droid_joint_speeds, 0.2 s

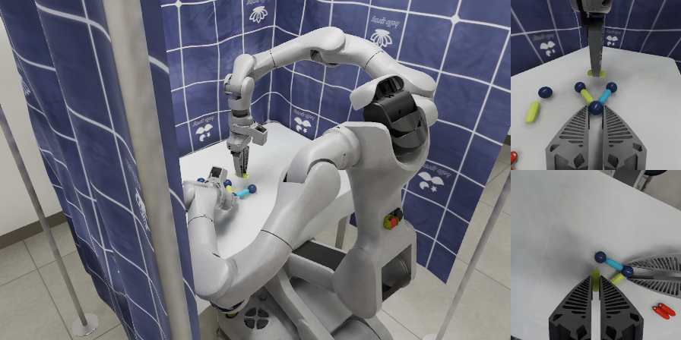R joints 42 -4 -124 -71 2 54 53, 471 39 69, 1 0 -100, -40 92 -1, 16. L joints 97 59 -15 -134 -38 40 -37, 420 127 26, 41 -67 -62, -85 -52 0, 31. Camera -465 763 889, 63 -53 -56, -65 -76 0

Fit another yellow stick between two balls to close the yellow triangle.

[-0.13, 0.19, 0.11, 0.27, -0.24, 0.30, -0.11, 1.00, 0.00, 0.00, 0.00, 0.00, 0.00, 0.00, 0.00, 0.80]
